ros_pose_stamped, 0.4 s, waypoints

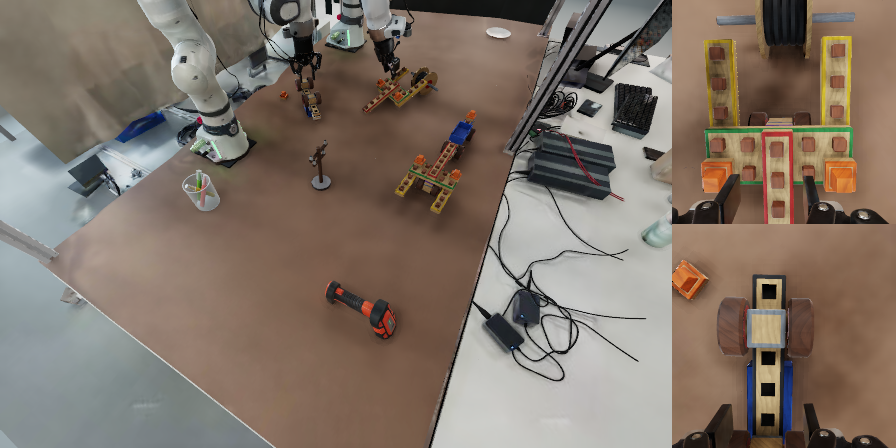R 114 -114 130, 1 1 -100, 65 76 2, 53. L 421 64 150, 19 35 -92, 87 -50 -1, 47. Camera 821 -1087 765, -29 48 -83, 87 49 -2
right_pose: {position: {x: 0.1143, y: -0.1138, z: 0.1305}, orientation: {x: 0.344, y: 0.939, z: 0.008, w: 0.004}}
right_gripper: {position: 0.0533}
left_pose: {position: {x: 0.4211, y: 0.0639, z: 0.1505}, orientation: {x: -0.848, y: -0.491, z: -0.170, w: 0.106}}
left_gripper: {position: 0.0472}

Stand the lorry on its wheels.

right_pose: {position: {x: 0.1151, y: -0.1195, z: 0.1255}, orientation: {x: 0.362, y: 0.932, z: -0.002, w: 0.001}}
right_gripper: {position: 0.0532}
left_pose: {position: {x: 0.4221, y: 0.0638, z: 0.1485}, orientation: {x: -0.848, y: -0.491, z: -0.171, w: 0.106}}
left_gripper: {position: 0.0463}
